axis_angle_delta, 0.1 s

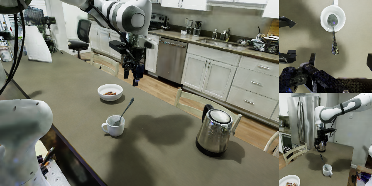R 493 37 267, -15 1 -99, 26 97 -3, 88. Camera -4 -505 623, 63 61 -49, 71 -70 5

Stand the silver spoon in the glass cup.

position: -0.4 0.0 -0.1; rotation: 0.82 -0.48 -0.31 0.5; gripper: 8.8
